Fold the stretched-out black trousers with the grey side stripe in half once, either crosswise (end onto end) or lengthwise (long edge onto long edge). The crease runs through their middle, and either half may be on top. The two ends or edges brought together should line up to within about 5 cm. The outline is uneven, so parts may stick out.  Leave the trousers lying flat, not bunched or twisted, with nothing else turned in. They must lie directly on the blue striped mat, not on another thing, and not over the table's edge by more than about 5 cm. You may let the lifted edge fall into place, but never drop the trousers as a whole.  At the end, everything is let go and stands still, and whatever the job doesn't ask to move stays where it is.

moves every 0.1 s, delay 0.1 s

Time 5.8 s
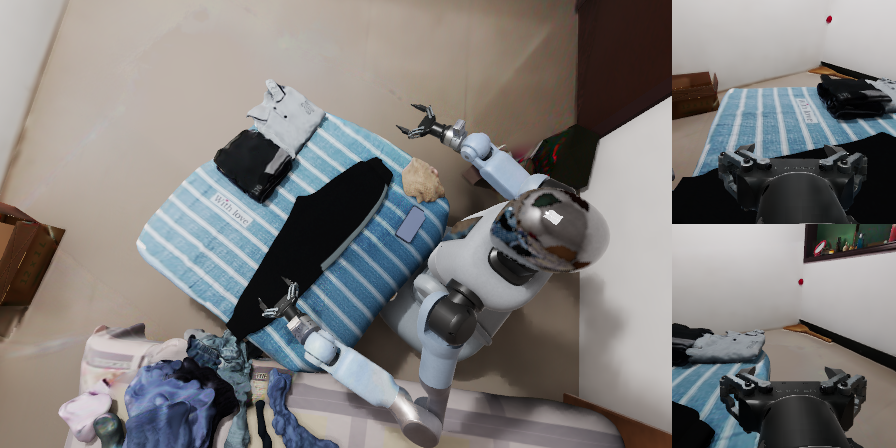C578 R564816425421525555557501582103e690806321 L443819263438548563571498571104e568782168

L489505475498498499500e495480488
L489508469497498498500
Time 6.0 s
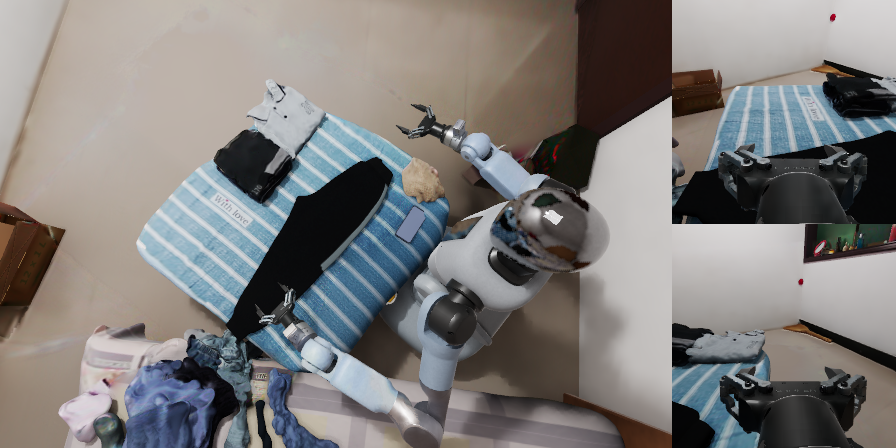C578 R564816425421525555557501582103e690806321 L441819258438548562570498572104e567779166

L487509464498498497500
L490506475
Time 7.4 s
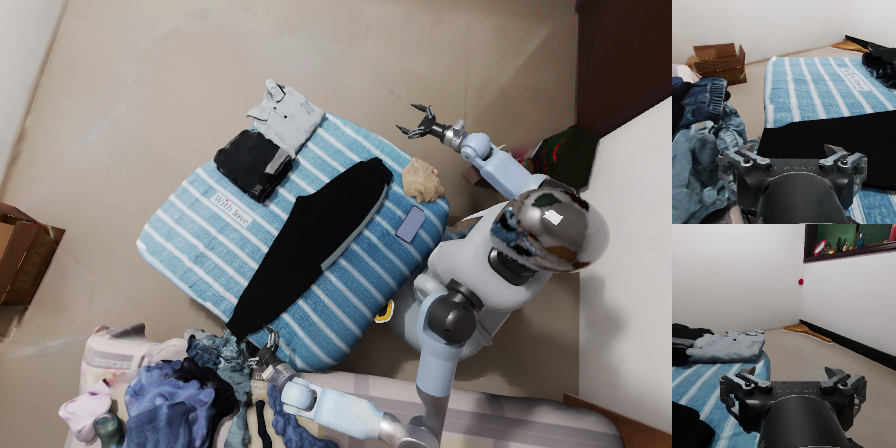C578 R564816425421525555557501582103e691806322 L428833222439559553566499576104e560767161

L496508489
L497505493
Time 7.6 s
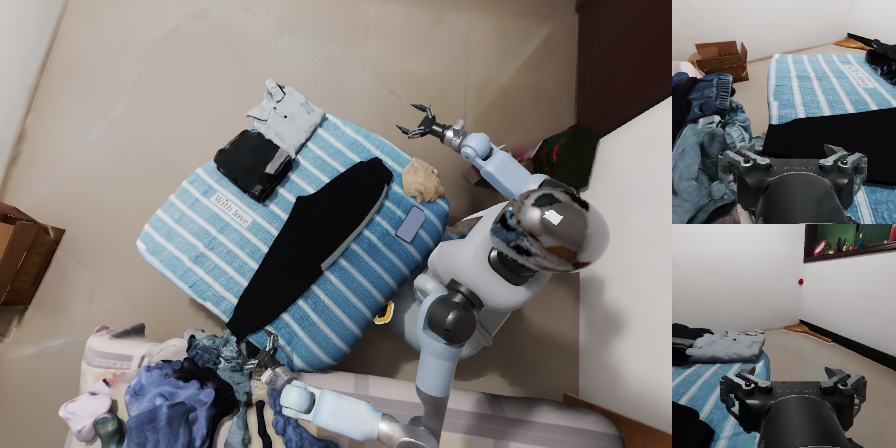C578 R564816425421525555557501582103e691806322 L427835220439560552565499576104e559766161

L497504494
L497503494
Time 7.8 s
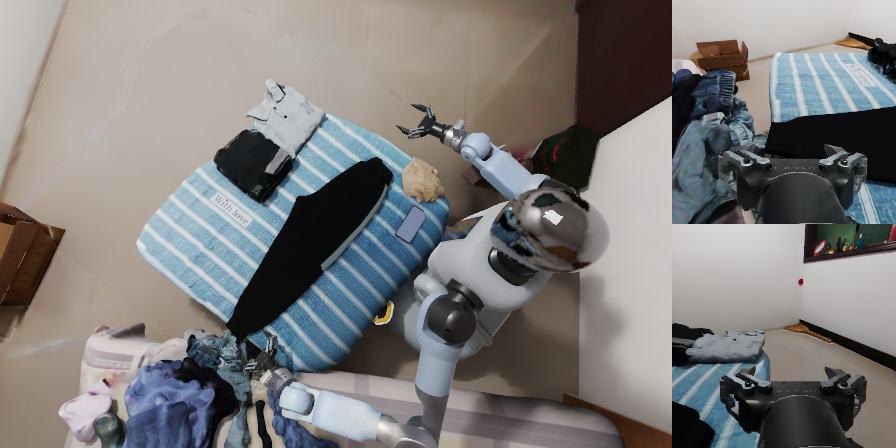C578 R564816425421525555557501582103e691806322 L427835219439560552565499576104e559766161

L497503494499500499500
L498504494
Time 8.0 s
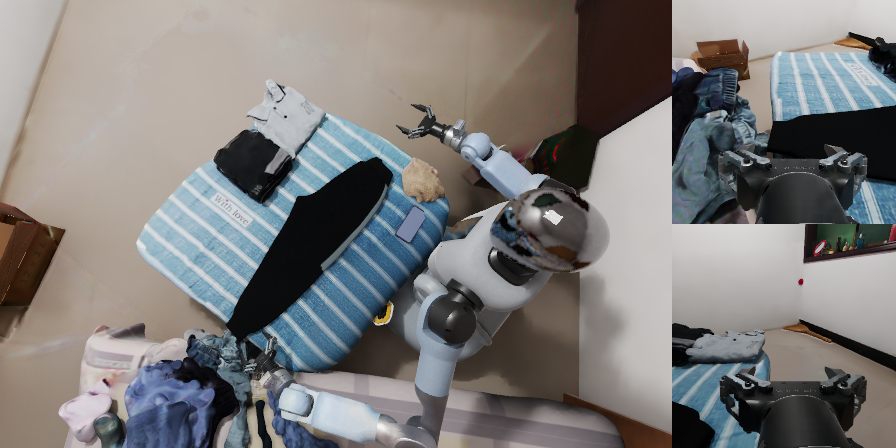C578 R564816425421525555557501582103e691806322 L426836218440560552565499576104e558766161

L497503494
L497502493
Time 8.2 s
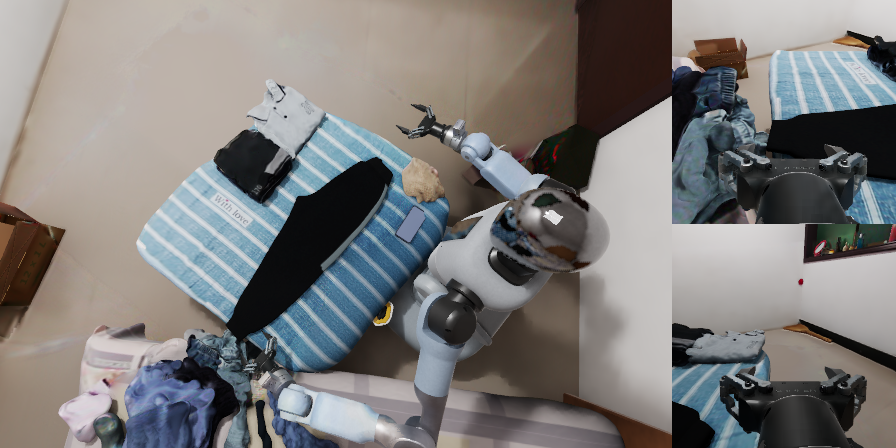C578 R564816425421525555557501582103e691806322 L427836218441561553566499575103e558766161

L497501494
L497501494
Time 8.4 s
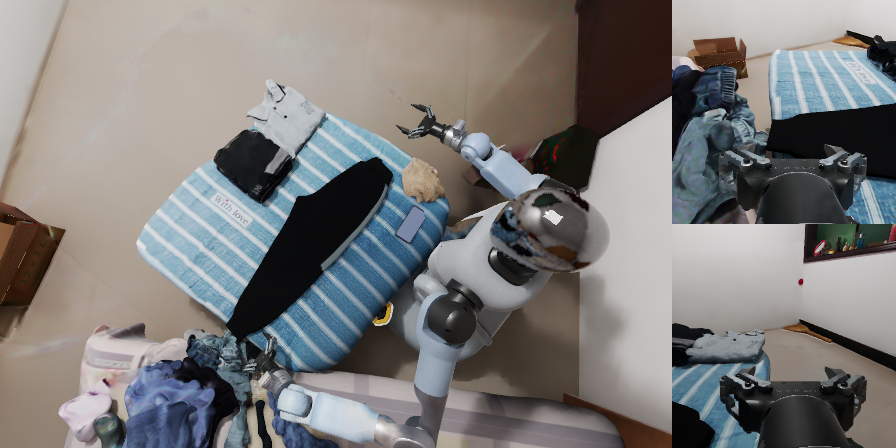C578 R564816425421525555557501582103e691806322 L426836218441561553566499575103e557766161

L497501494
L497501494
L498501495
L498501495
L498501495
L498501495
L498501495
L498501495
L498501495
L498501495
L490505503
L483510511
L477513516
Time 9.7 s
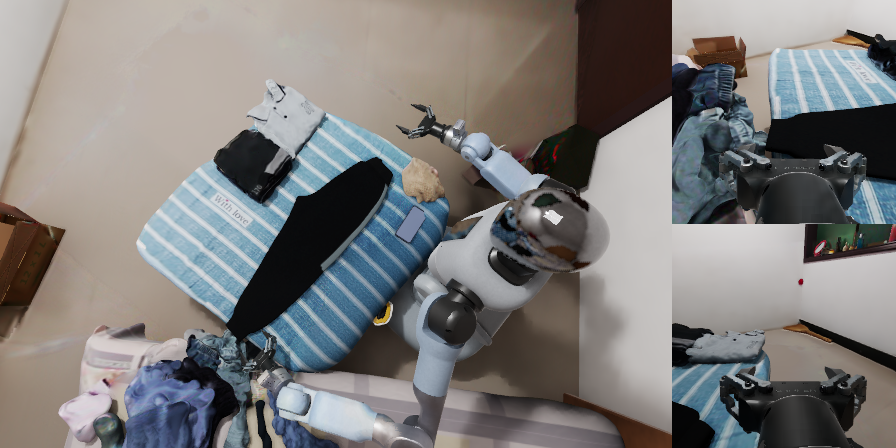C578 R564816425421525555557501582103e691806322 L424839221441561553566498575103e554767162

L475515517
L485510510
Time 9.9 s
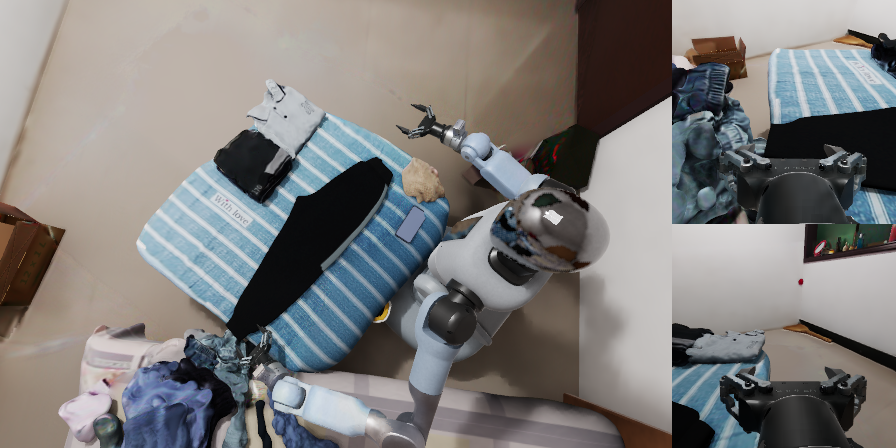C578 R564816425421525555557501582103e691806322 L420842225441561553566498575103e550768164

L487511505
L485515505
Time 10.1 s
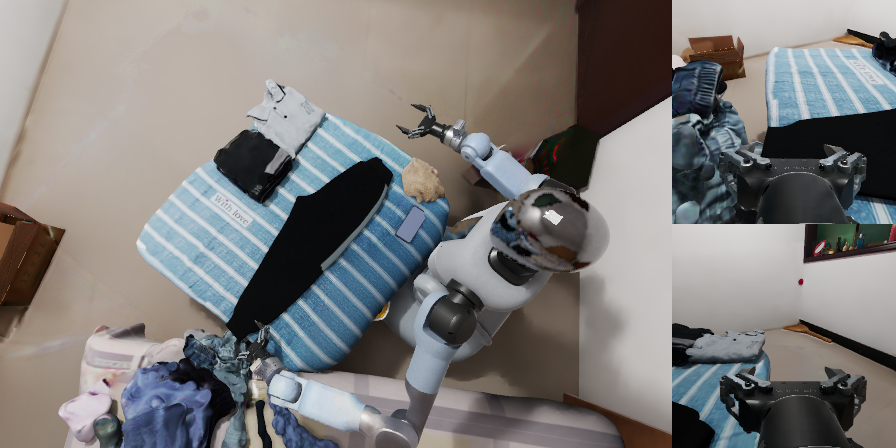C578 R564816425421525555557501582103e691806322 L418844228441561553566498575103e546769165

L484515504
L489510498
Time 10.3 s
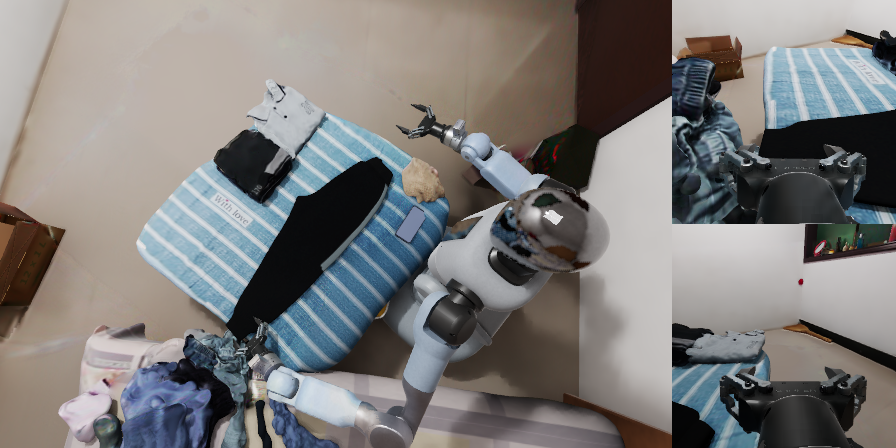C578 R564816425421525555557501582103e691806322 L416846231441560554566498575102e544771167

L491510495499497500500
L491510496
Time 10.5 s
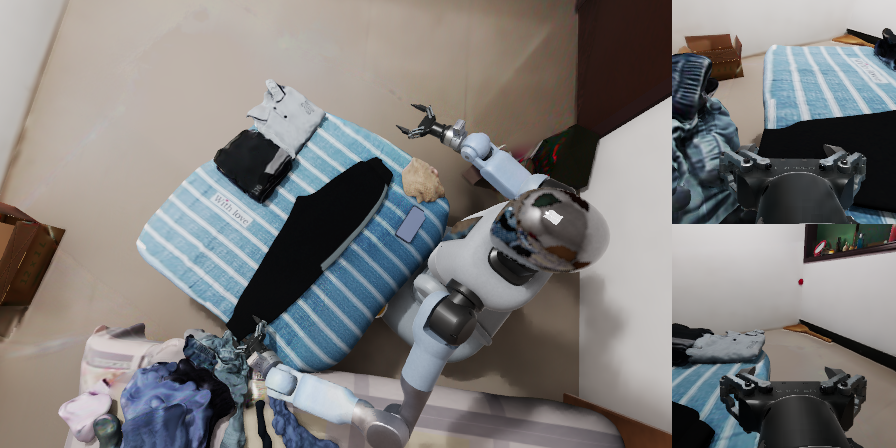C578 R564816425421525555557501582103e691806322 L415848231441561553566498575102e542772168

L491509496
L492508494
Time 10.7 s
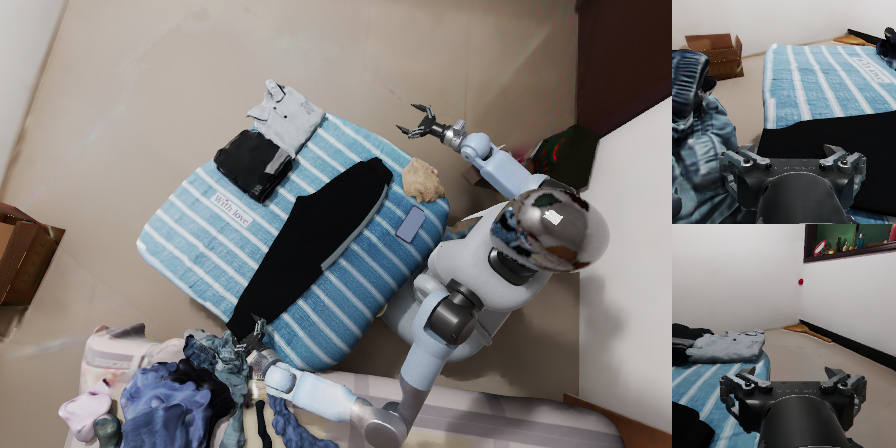C578 R564816425421525555557501582103e691806322 L413849232440560553565498576102e541772169

L496510495
L498512496
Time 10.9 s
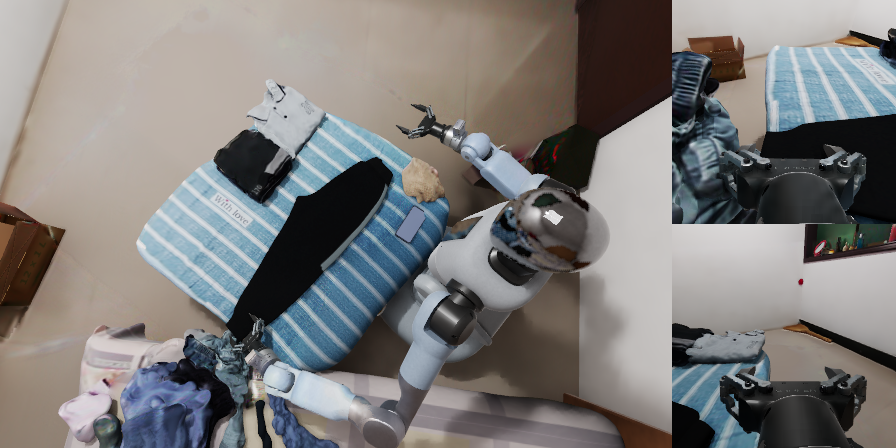C578 R564816425421525555557501582103e691806322 L412849232440560553565499576102e540773170

L499513496
L500512495
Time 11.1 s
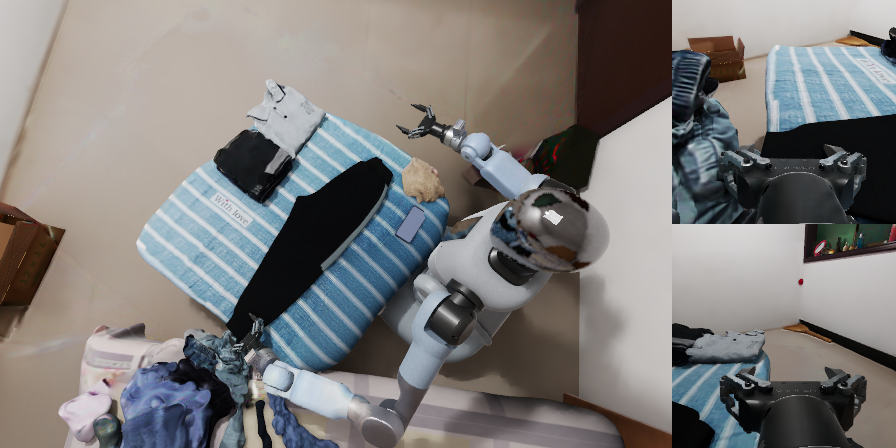C578 R564816425421525555557501582103e691806322 L411851232440560553565499576103e540774170

L500511495
L501510494498499499460
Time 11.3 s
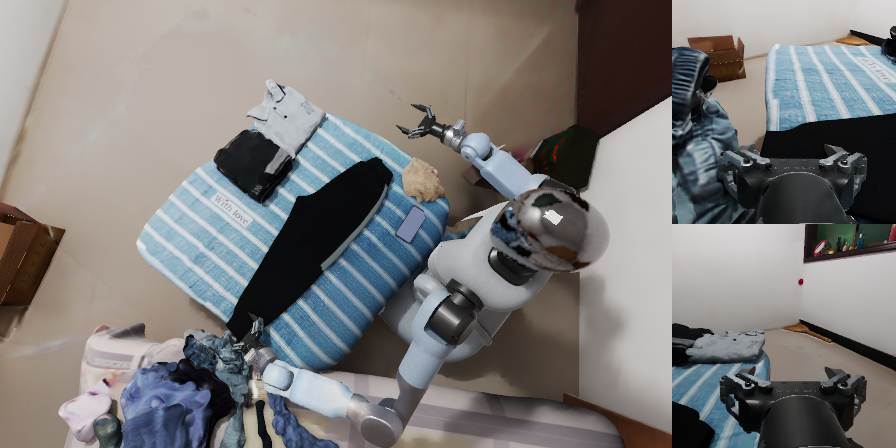C578 R564816425421525555557501582103e691806322 L411851233440560553565499576103e539774171

L501508493498499499460
L502508494499499499460
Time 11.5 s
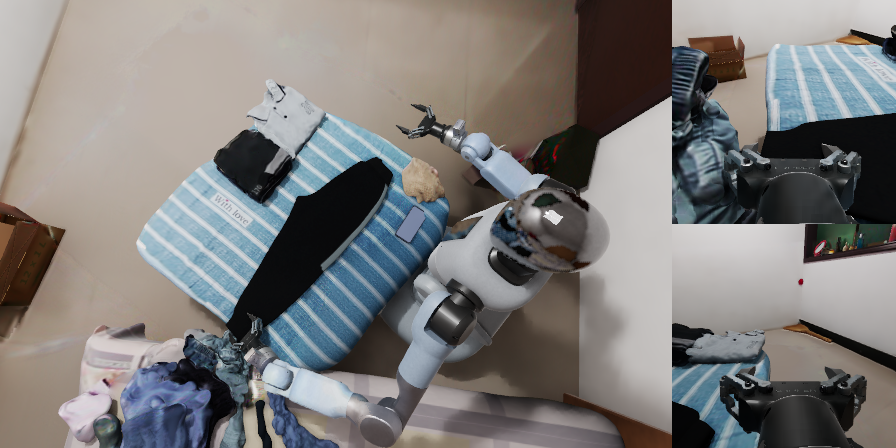C578 R564816425421525555557501582103e691806322 L410852232439560552564500576076e539774171

L503506498500500499460
L506507501500501498460
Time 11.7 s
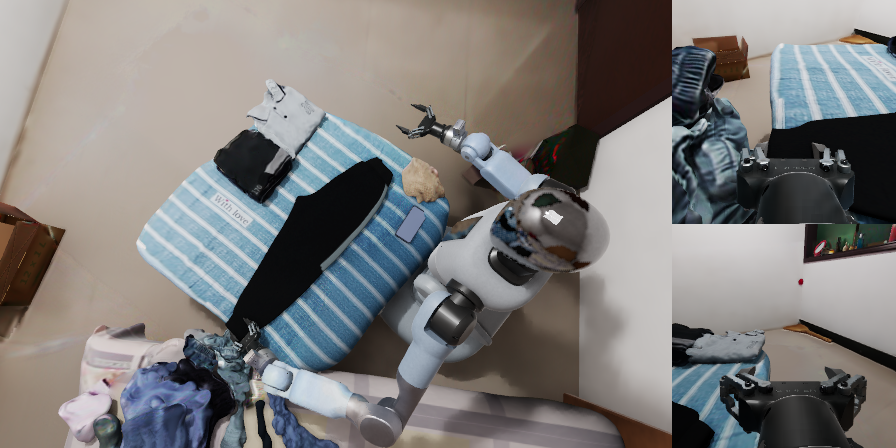C578 R564816425421525555557501582103e691806322 L409852230438560551564500577060e539774171

L508508502499501498460
L509509502499501498461
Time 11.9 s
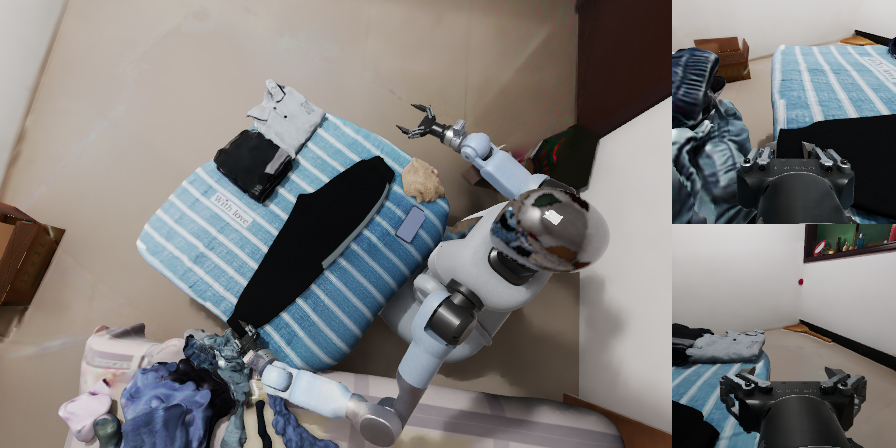C578 R564816425421525555557501582103e691806322 L409851230438559551564501577027e539774171

L509509502500501498473
L508508502500501498489
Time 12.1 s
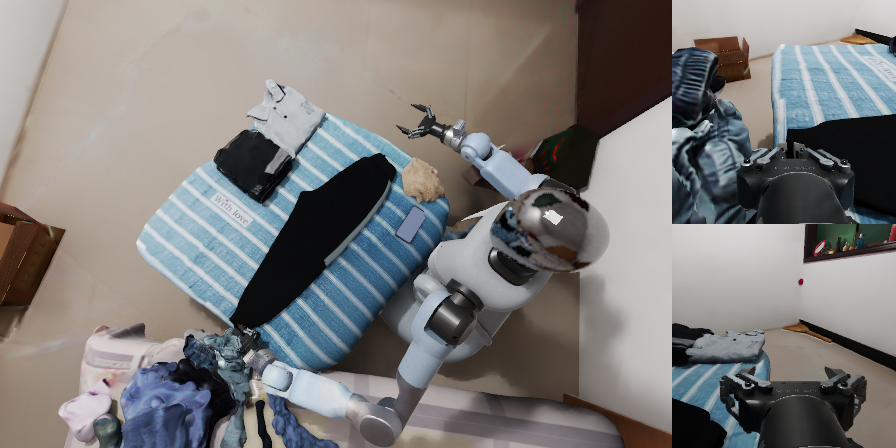C578 R564816425421525555557501582103e691806322 L409852230438560551564501577011e539774171

L507507502500501498490
L506506501500501498490
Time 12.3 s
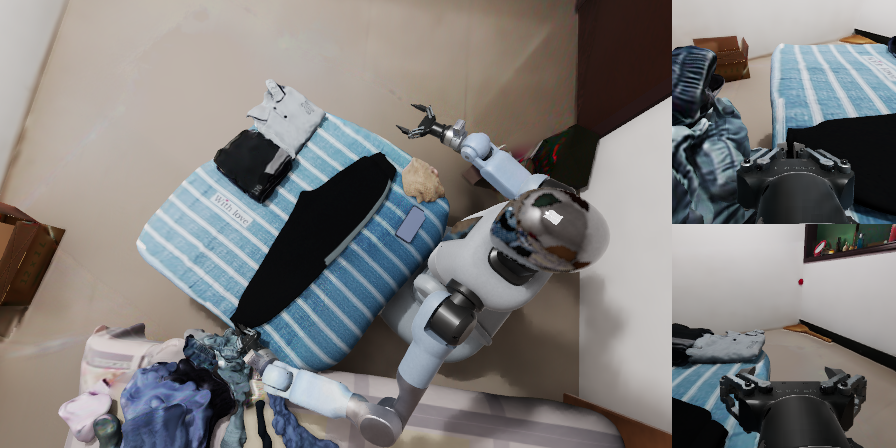C578 R564816425421525555557501582103e691806322 L410852230438560551564500577011e539774171

L505506501
L505505500
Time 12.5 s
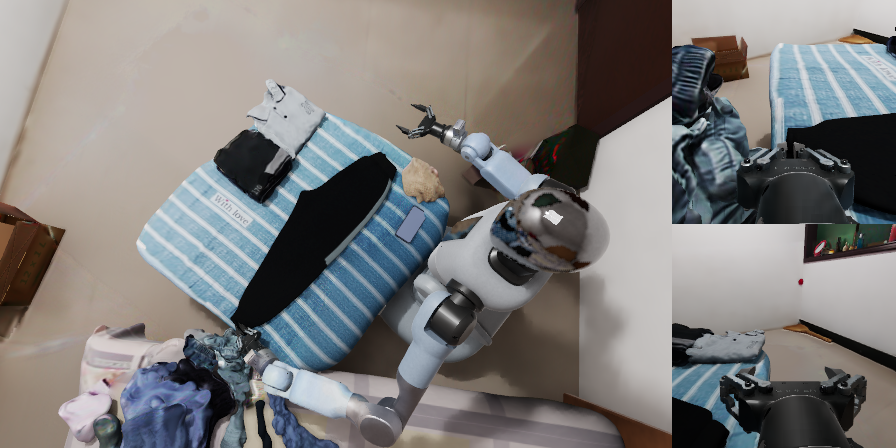C578 R564816425421525555557501582103e691806322 L410852231439560552564500577011e539774171

L504505500
L504505500
L504505500
L504505500
L504505500
L504505500
L504505500
L504505500
L504505500
L504505500
L504505500
L503494499
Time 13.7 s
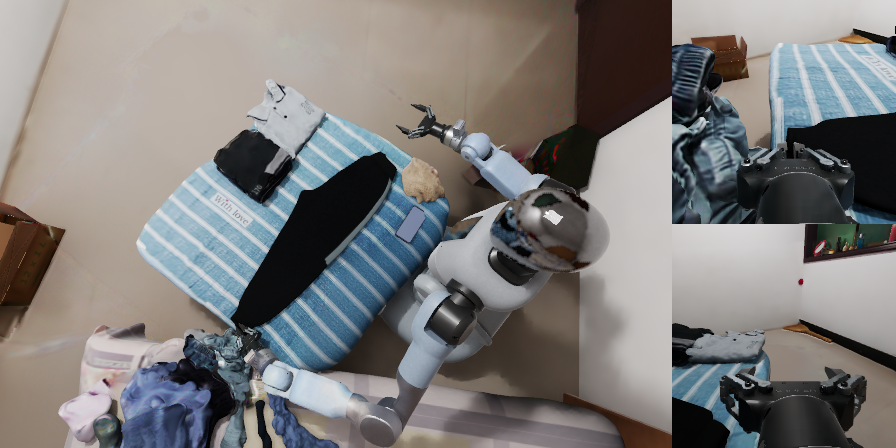C578 R564816425421525555557501582103e691806322 L410852231439560552564500577011e539774171

L502482498
L498462496501500499490
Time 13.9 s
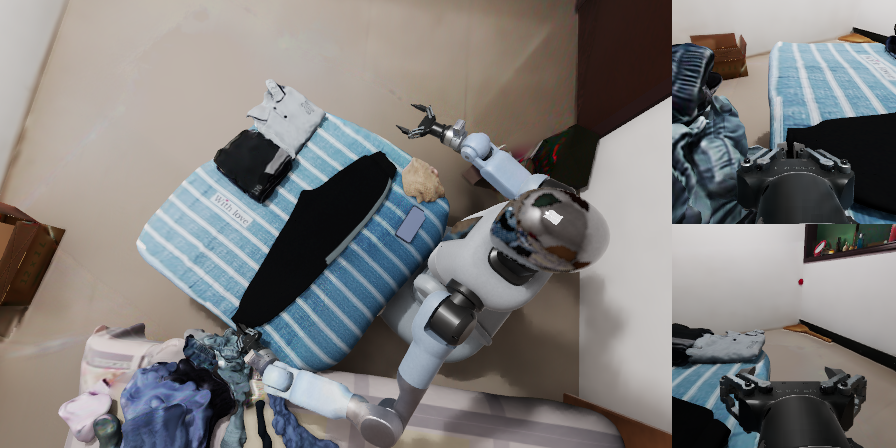C578 R564816425421525555557501582103e691806322 L412851230441562551564499576011e540772169

L493444498503500500490
L491436499503500501490
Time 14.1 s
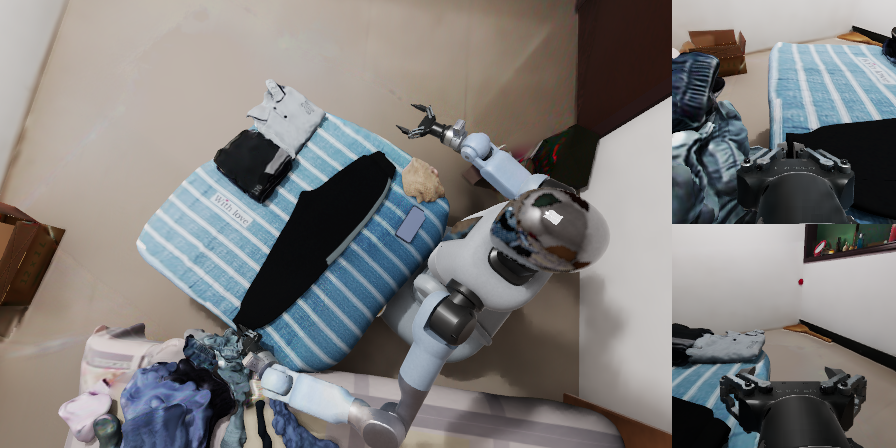C578 R564816425421525555557501582103e691806322 L412845229442562552564496577011e540770168

L494437501502500500490
L496437503502500500490
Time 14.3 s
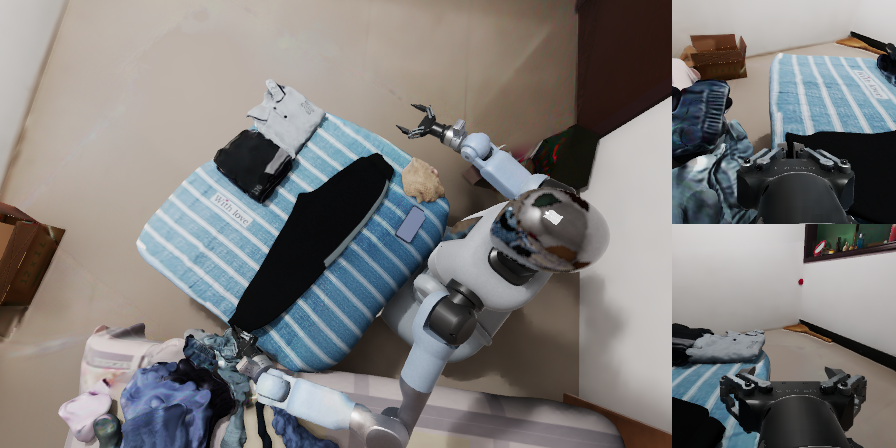C578 R564816425421525555557501582103e691806322 L412834229442563553564494577011e541766166

L497435506503500501490
L500436509503500502490
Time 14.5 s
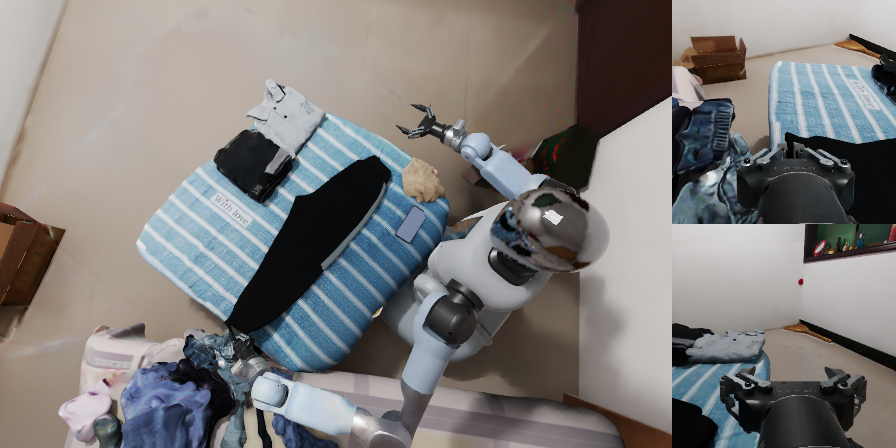C578 R564816425421525555557501582103e691806322 L412820229444563553563492577011e542764164

L503437513503500502490e502482493
L501459510e500484494
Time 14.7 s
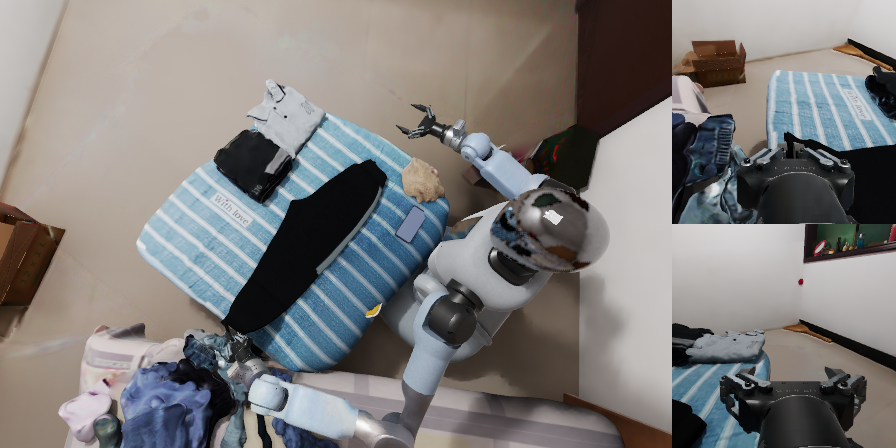C578 R564816425421525555557501582103e691806322 L413808231444562555563489577011e543761163

L498483503
L498495500
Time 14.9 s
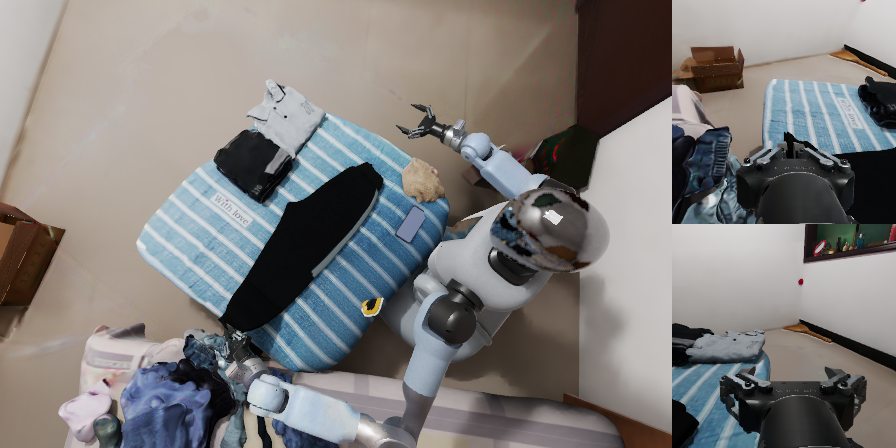C578 R564816425421525555557501582103e691806322 L414806232444562555564490576011e543759162

L497493501
L496493501
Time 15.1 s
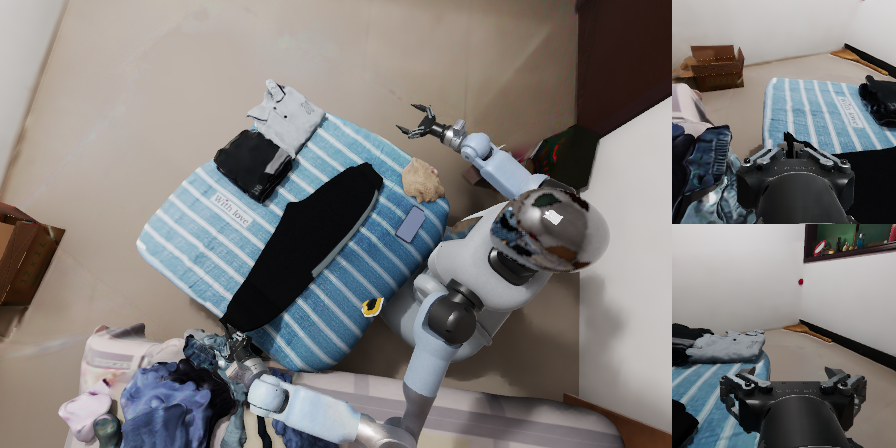C578 R564816425421525555557501582103e691806322 L414806232444562555564490576011e543759162

L496493501
L497494501
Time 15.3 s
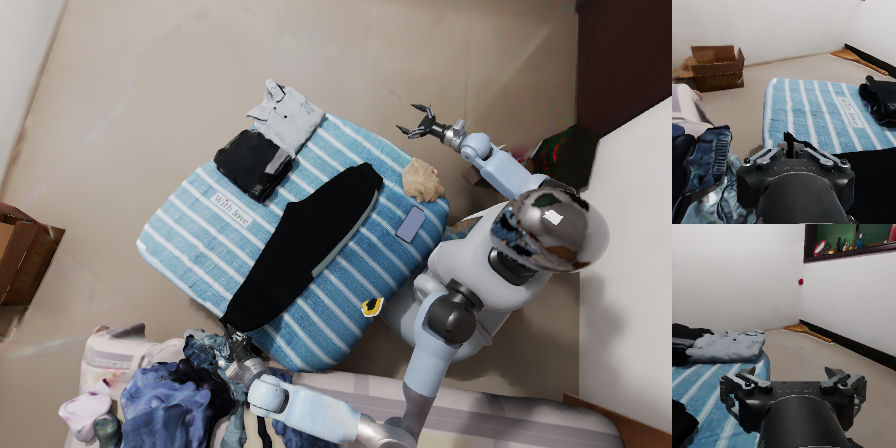C578 R564816425421525555557501582103e691806322 L414805232443561555564490577011e543759162

L498495501
L499497501
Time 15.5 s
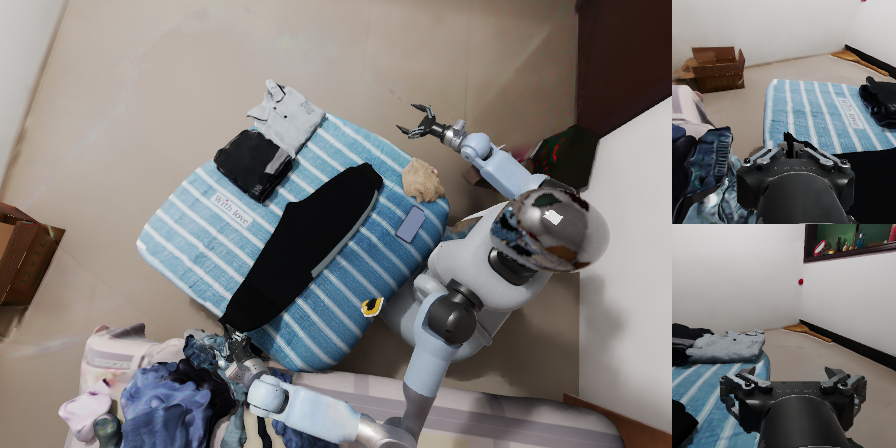C578 R564816425421525555557501582103e691806322 L413805232443561555564491577011e543759162

L499498501
hold
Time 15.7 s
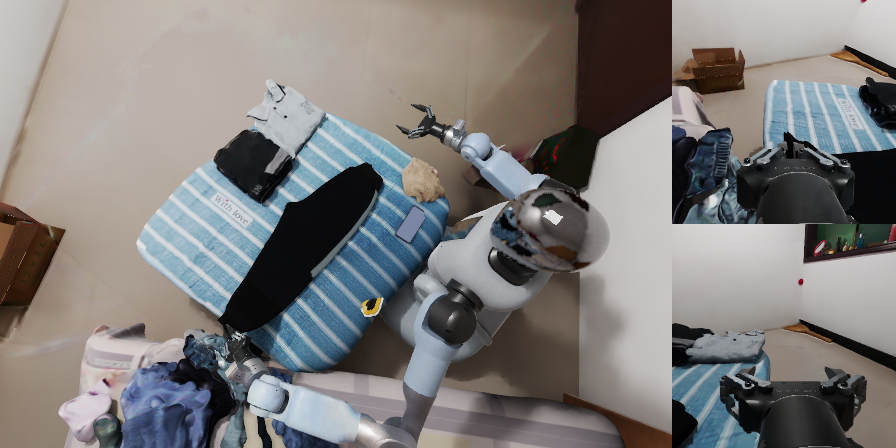C578 R564816425421525555557501582103e691806322 L413804232443561555564491577010e543759162

hold
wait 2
L504487506502500500490
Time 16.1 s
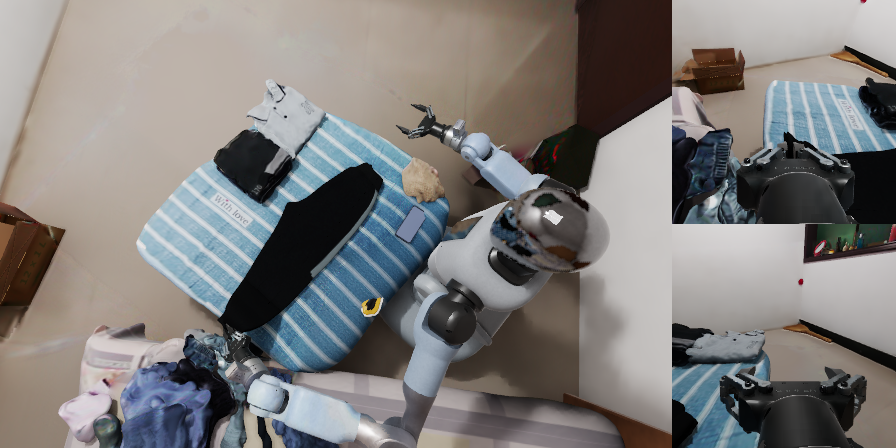C578 R564816425421525555557501582103e691806322 L413804232443561555564491577010e543759162

L509475511504500500490
L515461519506501501490e508495495
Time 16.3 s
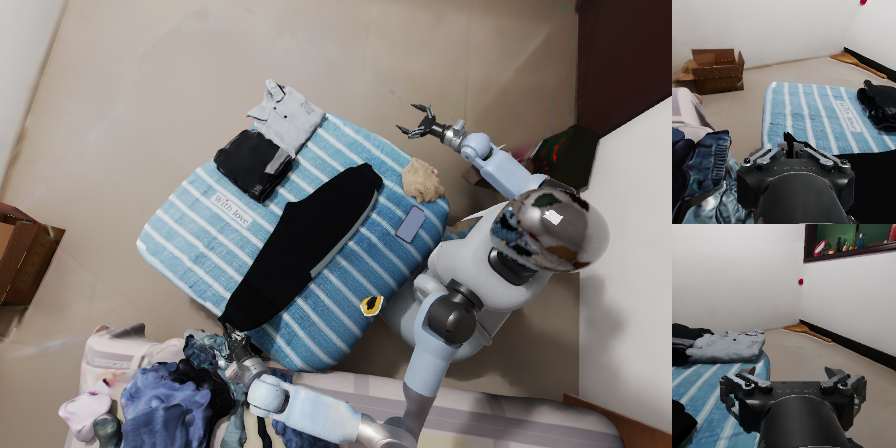C578 R564816425421525555557501582103e691806322 L415799235443559557564488576010e544759162

L519455524507501501490e509481491
L522456527505501499490
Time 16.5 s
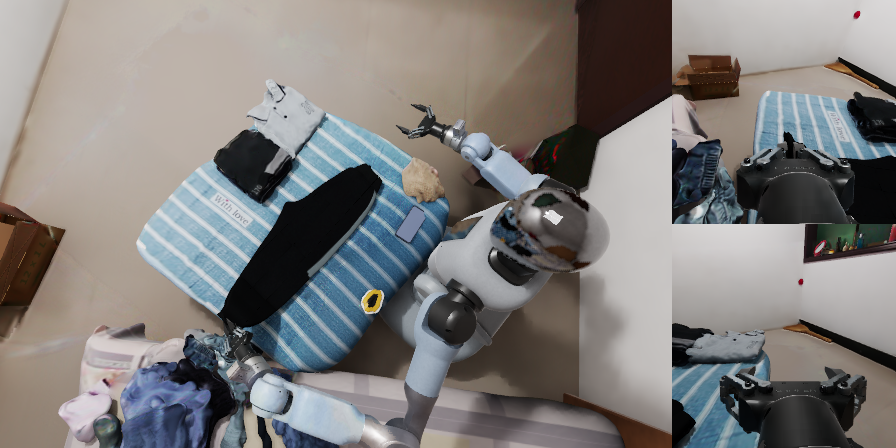C578 R564816425421525555557501582103e691806322 L417792238442556560564485576010e545758161

L525459528503501497490
L527460531503501497490e503455491
